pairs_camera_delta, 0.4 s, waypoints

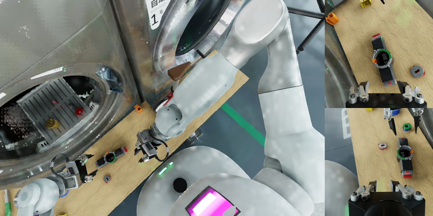R -104 211 811, -42 56 71, -48 -80 35, 34. L -300 243 840, 18 -4 98, 23 97 -1, 66. Camera 1180, 0 -31 -95

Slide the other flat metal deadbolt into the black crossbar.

R: position x=+57 y=-27 z=-3 rotation rx=-5.8 ry=-3.9 rz=+3.9 grip=+1 | L: position x=+5 y=+3 z=-3 rotation rx=+6.4 ry=-7.2 rz=+13.8 grip=+1
